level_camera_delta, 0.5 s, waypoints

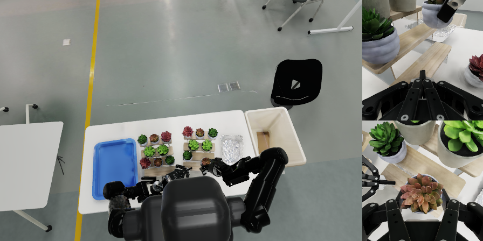R 133 1204 264, -30 86 40, 84 4 54, 61. L 40 1288 246, 78 41 47, 52 0 -85, 0. Camera 1356, -1 91 41, 100 1 0

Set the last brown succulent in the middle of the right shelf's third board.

R470505520502521496489 L498502501500500501500
